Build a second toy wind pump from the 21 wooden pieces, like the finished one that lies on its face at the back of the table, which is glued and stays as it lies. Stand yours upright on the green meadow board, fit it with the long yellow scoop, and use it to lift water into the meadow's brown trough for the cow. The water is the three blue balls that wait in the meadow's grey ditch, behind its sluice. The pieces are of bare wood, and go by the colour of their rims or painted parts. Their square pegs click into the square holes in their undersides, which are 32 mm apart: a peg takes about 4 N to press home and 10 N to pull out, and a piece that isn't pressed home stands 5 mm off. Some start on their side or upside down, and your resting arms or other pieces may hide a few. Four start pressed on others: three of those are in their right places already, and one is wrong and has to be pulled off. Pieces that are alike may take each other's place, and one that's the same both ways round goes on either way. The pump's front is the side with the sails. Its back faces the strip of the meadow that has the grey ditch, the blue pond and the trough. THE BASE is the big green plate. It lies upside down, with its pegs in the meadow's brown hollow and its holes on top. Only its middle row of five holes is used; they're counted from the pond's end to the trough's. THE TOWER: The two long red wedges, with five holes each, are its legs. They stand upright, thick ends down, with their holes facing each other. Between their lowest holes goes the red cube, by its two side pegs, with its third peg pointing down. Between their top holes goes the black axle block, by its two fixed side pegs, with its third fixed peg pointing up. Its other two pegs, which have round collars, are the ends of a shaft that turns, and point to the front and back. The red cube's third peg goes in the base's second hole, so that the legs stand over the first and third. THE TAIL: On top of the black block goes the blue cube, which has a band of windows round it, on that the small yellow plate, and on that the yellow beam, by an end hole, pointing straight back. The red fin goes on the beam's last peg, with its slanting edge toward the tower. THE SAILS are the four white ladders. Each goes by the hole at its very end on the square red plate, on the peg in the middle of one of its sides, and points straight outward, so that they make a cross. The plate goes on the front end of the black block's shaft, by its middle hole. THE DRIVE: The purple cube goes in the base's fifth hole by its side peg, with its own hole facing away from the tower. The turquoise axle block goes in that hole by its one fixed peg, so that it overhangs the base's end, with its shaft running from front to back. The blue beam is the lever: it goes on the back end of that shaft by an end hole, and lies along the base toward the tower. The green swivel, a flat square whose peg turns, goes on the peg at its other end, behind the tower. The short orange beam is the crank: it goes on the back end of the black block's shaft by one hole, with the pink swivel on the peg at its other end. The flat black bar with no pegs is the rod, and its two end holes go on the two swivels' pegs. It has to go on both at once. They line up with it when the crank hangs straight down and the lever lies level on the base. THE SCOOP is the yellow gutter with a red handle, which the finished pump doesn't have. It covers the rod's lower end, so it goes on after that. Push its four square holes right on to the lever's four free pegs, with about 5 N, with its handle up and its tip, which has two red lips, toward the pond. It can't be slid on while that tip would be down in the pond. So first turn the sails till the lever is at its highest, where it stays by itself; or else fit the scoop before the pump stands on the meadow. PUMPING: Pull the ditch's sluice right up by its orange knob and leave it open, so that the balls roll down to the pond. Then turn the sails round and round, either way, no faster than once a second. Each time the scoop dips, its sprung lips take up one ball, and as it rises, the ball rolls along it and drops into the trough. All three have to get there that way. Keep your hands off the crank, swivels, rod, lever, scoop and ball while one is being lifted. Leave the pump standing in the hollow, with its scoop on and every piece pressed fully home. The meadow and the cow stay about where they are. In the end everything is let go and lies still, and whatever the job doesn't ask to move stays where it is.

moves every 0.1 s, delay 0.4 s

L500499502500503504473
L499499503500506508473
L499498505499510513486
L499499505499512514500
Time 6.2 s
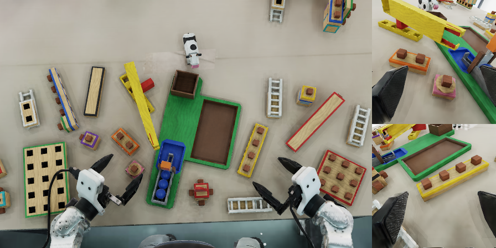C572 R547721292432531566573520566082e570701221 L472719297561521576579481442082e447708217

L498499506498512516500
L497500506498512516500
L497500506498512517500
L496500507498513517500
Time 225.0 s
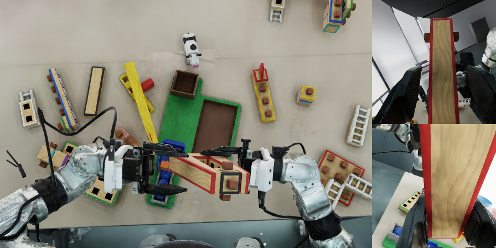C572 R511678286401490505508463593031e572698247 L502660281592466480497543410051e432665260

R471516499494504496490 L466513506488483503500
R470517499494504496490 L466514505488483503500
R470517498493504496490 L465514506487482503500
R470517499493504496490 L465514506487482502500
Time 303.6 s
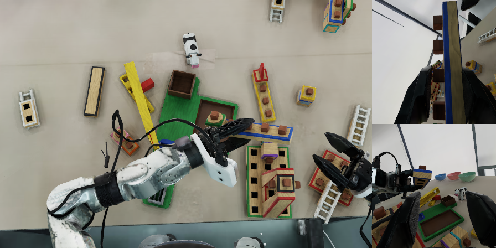C572 R565680295423477560554527579052e585679230 L535683307591503541517587455027e451687271

R495495501 L512492500504503500490
R494495501 L510492500503503500490
R494495501 L509492500503503499490
R494495501 L508491500503502499490
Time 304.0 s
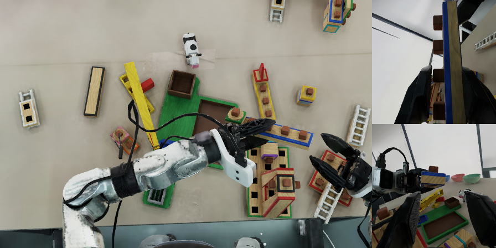C572 R564680295422474557551527582052e584681230 L545682307595505532508591460027e459685275

R495496501501498500500 L508491499503502499490
R496496501 L508491499503502499490
R496496501 L506492500502502498490
R497496501 L503492501
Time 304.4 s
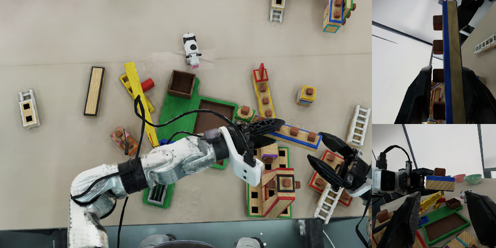C572 R563680295422474557550527582052e584681230 L549682307596507528505593462027e462683276

R497496501 L501491501
R497496500 L500491500
R498496500 L501491499
R498496500 L501491499
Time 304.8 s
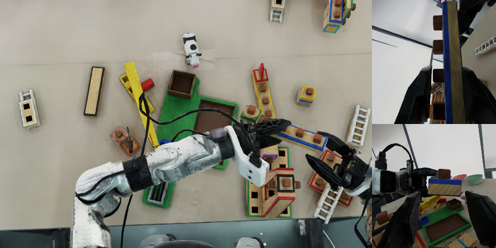C572 R562680296422473556550528582052e584681230 L551682306596507526503593464027e464683277

R499497500 L500492500
R499497500 L500494500
R499498500 L500496499
L500498499
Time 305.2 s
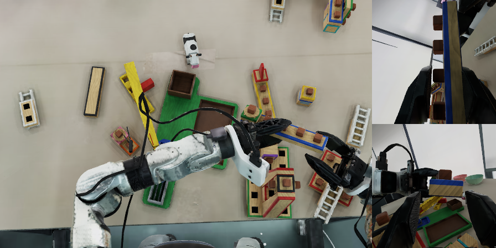C572 R562679296421473556549528583052e584681230 L551682307596507526503593465027e464683277

hold
hold
hold
R493499505499500501500
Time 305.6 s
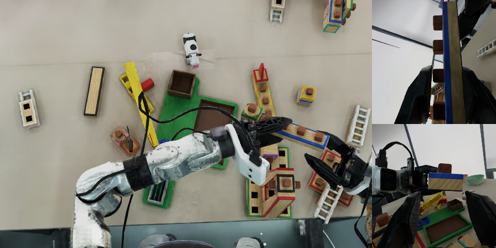C572 R561679296421473555549527583052e584681231 L551680307596505526504594465027e465682277

R487498508498500501500
R484500509496501502500
R488502507496501501500
R490501506
R492500506
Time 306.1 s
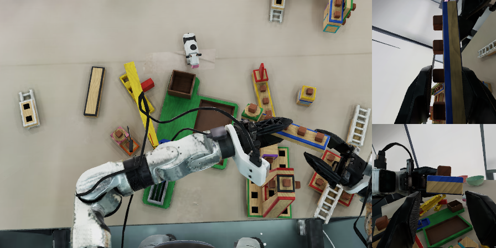C572 R560678297421473555549527583052e584681231 L552680306597505526505594465027e465682277

R492500505
R493501505
R493501505
R493501505
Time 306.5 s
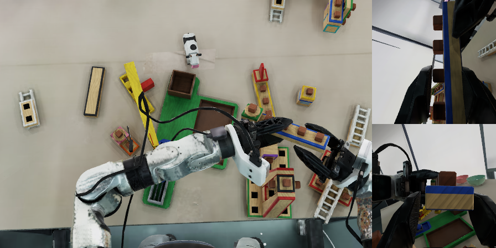C572 R556677299422473556549529582052e584681232 L552680306597505526505594465027e465682277

R494502503
R497502501
R498502500
R499502500
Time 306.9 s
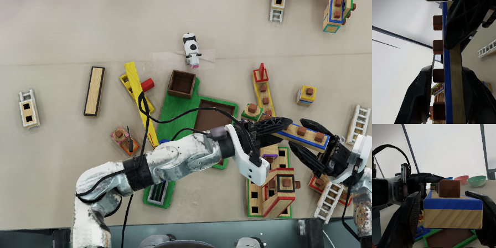C572 R554676301422474556549529582052e584681233 L552680306596505526505594465027e464682277

R499502500
R500503501
R500502500
hold
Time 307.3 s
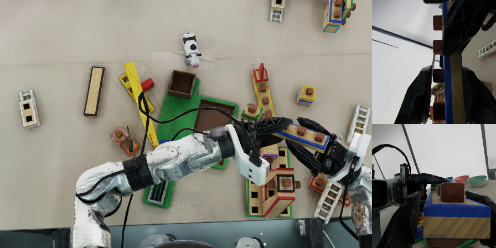C572 R552676301422474556549529582052e584681234 L551680306596505526505594465027e464682277

hold
hold
R500501500500500501460
R500501500500500501460
R500500500500500500462
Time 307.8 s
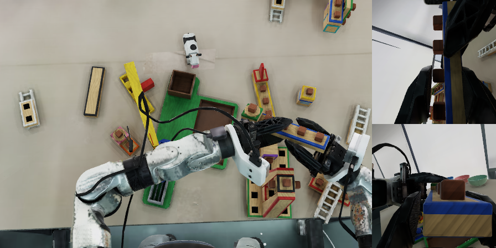C572 R552677301422474556549530582052e584682234 L551680306596505526505594465027e464682277

R500500500500500500469
R500500500500500500469
R500500500500500500469
hold
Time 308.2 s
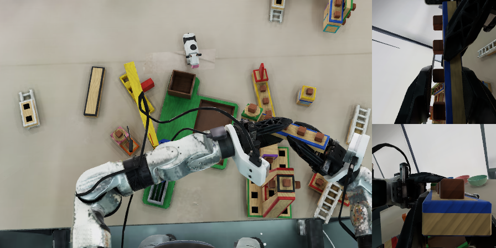C572 R552677301422473557549531582031e584682234 L551680306596505526504594465027e464682277

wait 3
L500500500500500500539
L500500500500500500539
L500500500500500501531
L500501500500500501511
hold
hold
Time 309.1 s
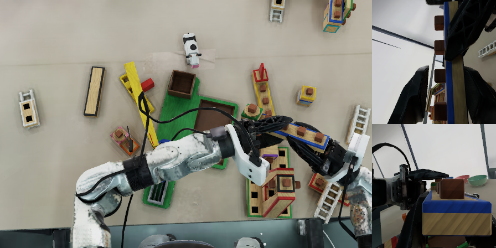C572 R552677301422474557549531582031e584682234 L551680307596504526505594465044e464682277

hold
hold
R500498504502501497490 L486499496
R499496508504501494490 L472499492502500501500
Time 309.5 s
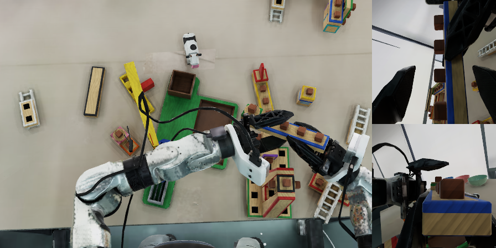C572 R552677301422474557549531582031e584682234 L551680307596505526505594465065e464682277

R499497507503501495490 L477499492
R498498508504502493490 L482498490508501502500
R498496511505503491490 L480497493514500504500
R496493515508503488490 L477498496520498506500
R496494516508504487490 L483498495521499506500
R496495515509504486490 L486499496521499507500
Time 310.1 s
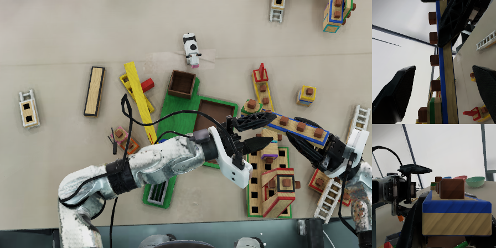C572 R552676303421475556551526582031e584682235 L544680306596506528503595468065e457682276

R496496514509504485490 L486498498521499507500
R494495513509504485490 L487497499522499507500
R493496512509504486490 L487497499522498507500
R491496509509504486490 L488498500522498507500
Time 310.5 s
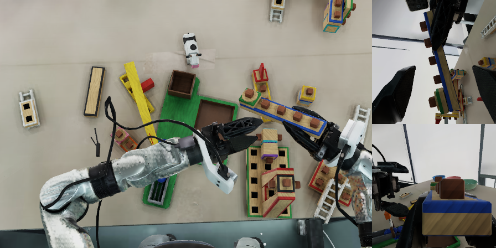C572 R550674308420481557556510582031e584680239 L536678305595507531496599490065e449679273

R489495507509503486490 L488498500522498507500
R487495504510503486490 L487497502522498507500
R487495502510503486490 L487497501522498507500
R485496499510503486490 L487497501522498507500e490499492
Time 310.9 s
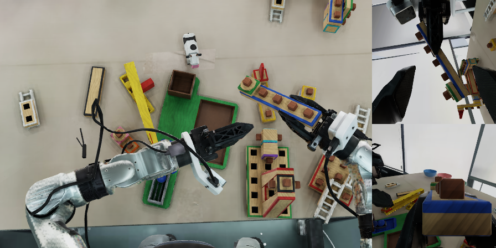C572 R548672312420489560560491579031e584679243 L531677304594507534487598515065e445676271

R484496498510503486490 L487498501522498508500e491500492
R482497495510503486490 L486497502522497507500
R481498494510503486490 L486497502522497507500
R481498492510503487490 L487497502522497507500
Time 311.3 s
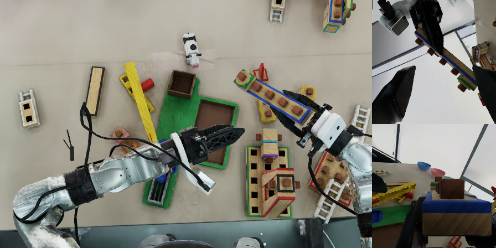C572 R543672314422497562560472574031e584677243 L526676305592506538478589540065e441674269

R483497493509503489490 L488497502520498506500
R488496495507502492490 L491500502514498505500
R490496496506502494490 L492501502511498504500
R492497497506502494490 L493501502510498504500
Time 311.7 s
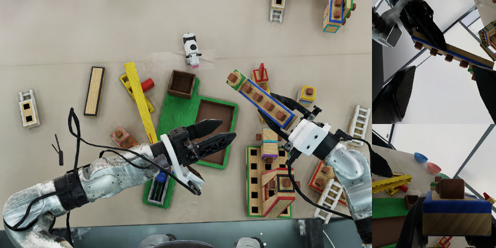C572 R537672312424503565556453568031e585673242 L521674305591504542469573561065e438673266

R492497496505502494490 L493501503510498503500
R494497498504501496490 L495502502507499503500
R495498498504501496490 L499502504506499502500
R494498498504502496490 L502502506506499503500
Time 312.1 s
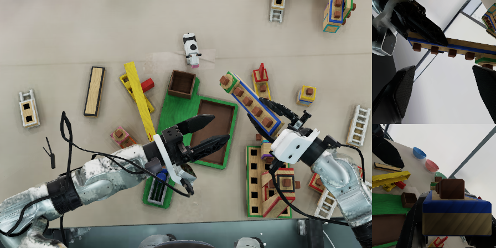C572 R533672310426506567553444563031e586671241 L518673306590502544464560572065e436672265

R493498497504501495490 L503500507507498502500
R496498498503501497490 L500501507505498502500
R499498500 L499502505
R500497501 L498502504
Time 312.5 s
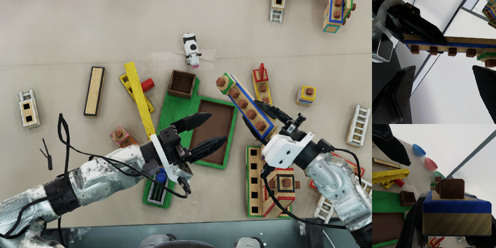C572 R531672309428508569550437560031e586669241 L518672306590501544461550578065e435672264

R501498501 L499502502
R501497501 L499502502
R500497501 L498502503
R500498501 L499501502
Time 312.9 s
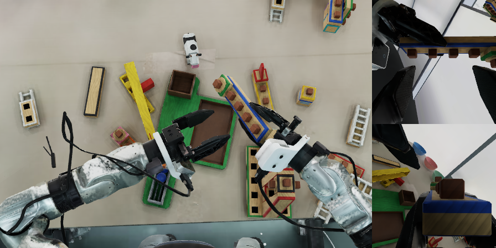C572 R529672308428509569548434558031e586668240 L518672307589500545460545580065e436672265

L499501501
hold
hold
L508499505500499499500
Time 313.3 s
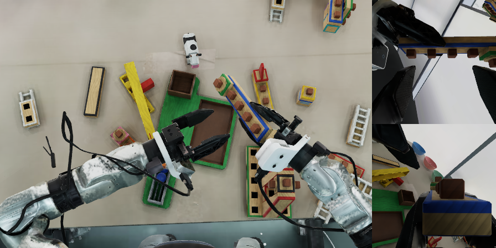C572 R529672308429508569548433557031e586668240 L518672308589500545460545580065e436672265

L514498509
L516496510
L510497509501498499500
L509499507
L509498506
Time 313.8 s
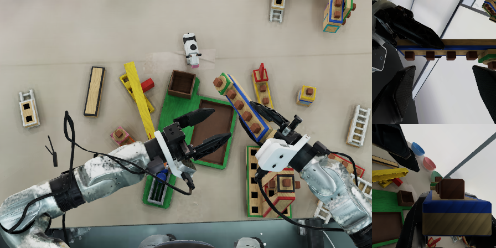C572 R529672308429508570548433557031e586668241 L520672308589500545460545580065e437672266

L508498505
L507497505
L507498504
L508498504
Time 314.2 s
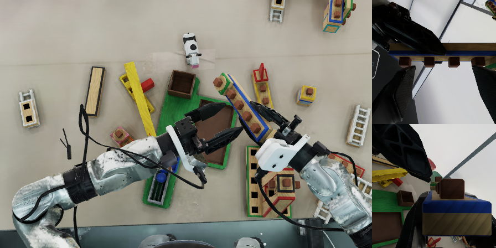C572 R529672308429508569548433557031e586668241 L524672311589499546460545579065e442673270

L507498503
L504498502
L502498501
R498499498 L501498500
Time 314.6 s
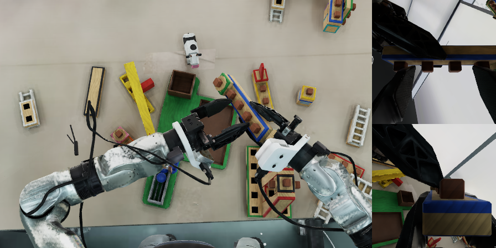C572 R529672308429508570548433557031e586668241 L527672312589498546459545579065e444674272

R498499498 L501498500
R498499498 L501498500
R498499498 L501498500
R498499499
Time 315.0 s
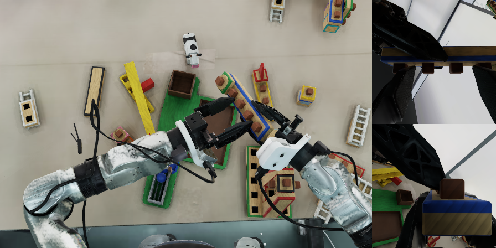C572 R530672309429508570549433556031e586668241 L528672313589498546459545579065e445674272

R499499499
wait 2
L500500500500500500460
L500500500500500500460
L500502500499500500460
L499502501499500501460
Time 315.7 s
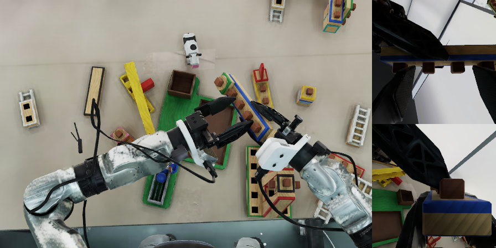C572 R529672308429508570548433557031e586668241 L528671313589498547459545579065e446674272

L499502501499500501460
L499502501499500501460
L499503501
L499502501
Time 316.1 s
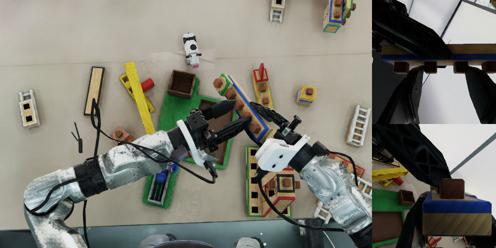C572 R529672308428509569548433557031e586668241 L529670313589497546460545580046e446673273

L499502501
L499502501
L499502501
L499502501
L499502501
hold
R501500501500500500521
R501500501500500500521 L499502501
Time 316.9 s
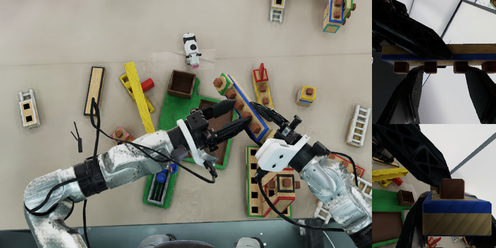C572 R529672308429508570548433557031e586668241 L529670313589497545460544580045e446673273

R501500501500501500516
R502505501 L502492497501501496490
R502505501 L502492497502501496490
R500504500 L502493497501501497490
R500502500 L502496498
R510502490498499499500 L501498498
